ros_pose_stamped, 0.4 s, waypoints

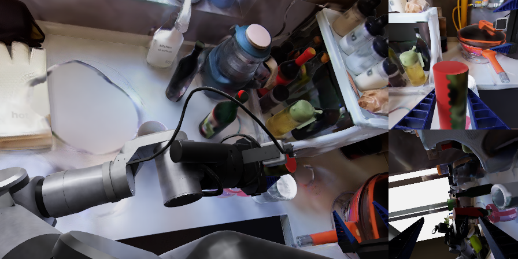R 236 -303 258, 78 62 -6, -14 9 -99, 96. L 294 -112 213, 34 -92 -22, -94 -34 -1, 48. Camera 63 243 709, 44 -25 -86, 19 -91 36
right_pose: {position: {x: 0.2363, y: -0.3028, z: 0.2580}, orientation: {x: -0.629, y: 0.369, z: -0.250, w: 0.638}}
right_gripper: {position: 0.0963}
left_pose: {position: {x: 0.2939, y: -0.1122, z: 0.2128}, orientation: {x: 0.639, y: -0.449, z: 0.513, w: 0.356}}
left_gripper: {position: 0.0478}

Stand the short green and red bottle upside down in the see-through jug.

right_pose: {position: {x: 0.2364, y: -0.3028, z: 0.2580}, orientation: {x: -0.628, y: 0.369, z: -0.249, w: 0.638}}
right_gripper: {position: 0.0964}
left_pose: {position: {x: 0.2877, y: -0.0957, z: 0.1517}, orientation: {x: 0.642, y: -0.448, z: 0.510, w: 0.356}}
left_gripper: {position: 0.0045}
